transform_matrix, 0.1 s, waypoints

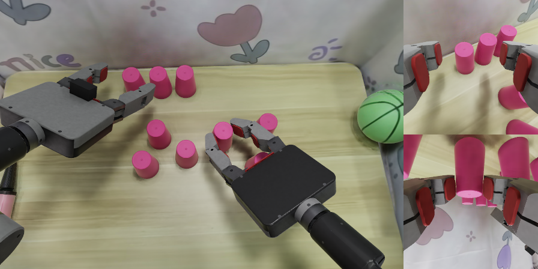R 472 -68 88, 69 40 -60, -50 87 1, 43. L 594 150 117, 67 -36 -65, -48 -88 0, 105. Camera 274 4 707, 30 -4 -95, -3 -100 3
right matrix: -0.527 -0.500 0.687 0.472 -0.294 0.866 0.405 -0.068 -0.798 0.011 -0.603 0.088; gripper: 0.043
left matrix: 0.568 -0.477 0.671 0.594 -0.312 -0.879 -0.361 0.150 0.762 -0.004 -0.648 0.117; gripper: 0.105

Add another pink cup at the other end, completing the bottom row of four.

right matrix: -0.494 -0.562 0.664 0.530 -0.326 0.827 0.458 -0.049 -0.806 0.009 -0.592 0.116; gripper: 0.042
left matrix: 0.614 -0.366 0.699 0.580 -0.240 -0.931 -0.276 0.135 0.752 0.002 -0.659 0.127; gripper: 0.106
